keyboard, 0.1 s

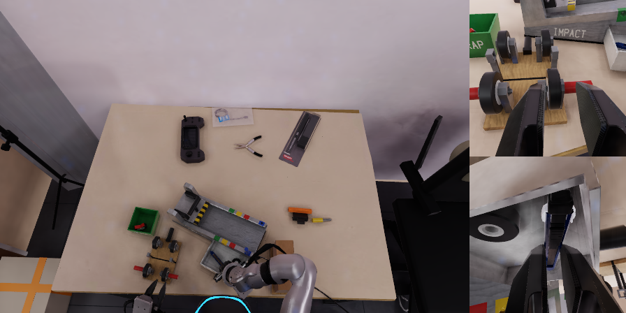R -44 1065 164, -35 86 36, -74 -2 -67, 13. L -243 1025 102, 29 26 92, 95 0 -30, 25. Camera 1099, 0 88 48, 100 1 0

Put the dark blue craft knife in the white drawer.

R> f1 s1 x13
